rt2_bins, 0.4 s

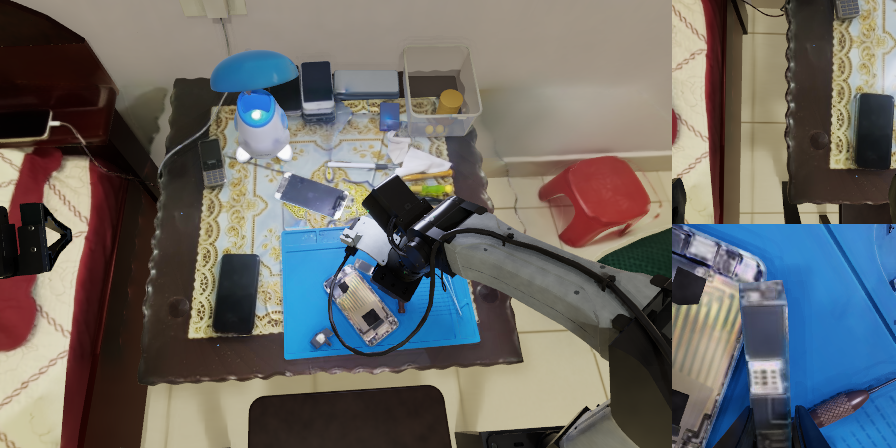R 284 -88 38, 8 17 -98, 82 -57 -3, 20. L 275 353 297, 45 -2 -89, 1 -100 3, 98. Camera 74 15 731, 41 -3 -91, -6 -100 0

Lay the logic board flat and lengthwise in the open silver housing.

0 88 158 117 128 131 84 217 128 128 128 128 128 128 0
